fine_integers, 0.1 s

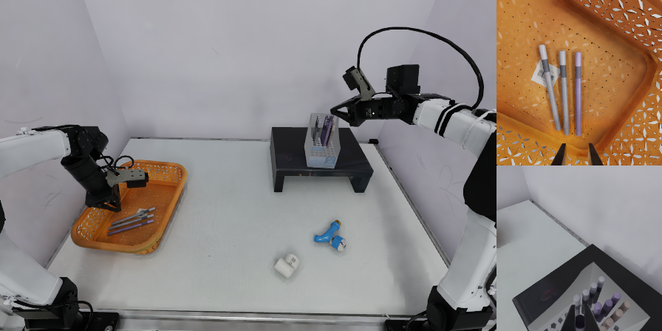R 515 -243 297, 60 70 -39, 76 -65 0, 7. L 278 385 112, 6 -16 -98, -92 -40 1, 18. Camera -169 10 668, 75 1 -66, 2 -100 1
51546,-24283,29692,-20820,-9642,-13814,674,27783,38453,11170,25336,-16615,2131,1803

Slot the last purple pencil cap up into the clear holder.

51430,-24281,29730,-20835,-9608,-13834,0,27742,38420,10897,25330,-16589,2062,1646
